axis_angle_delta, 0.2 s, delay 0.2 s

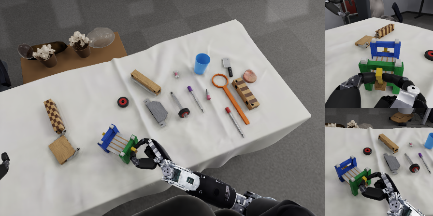R 332 3 82, 61 71 -35, 74 -67 -6, 9, tips 27 26 141, 16 58 139, 2 26 75, -14 30 76, -32 34 79. L 476 379 135, 79 -12 -60, 61 5 79, 33, tips -15 20 141, -5 76 137, 6 33 70, 22 35 69, 39 39 69. Camera 125 -7 764, 41 -18 -89, -39 -92 1

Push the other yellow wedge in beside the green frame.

right position: 0.2 0.1 -1.0; rotation: -0.68 0.73 -0.09 3.7; gripper: 0.0; thumb: 0.0 0.0 0.0; index: 0.0 0.0 0.0
left position: 0.0 0.0 0.0; rotation: -0.03 -1.00 0.09 0.1; gripper: 4.0; thumb: 0.0 0.0 0.0; index: 0.0 -0.1 0.0
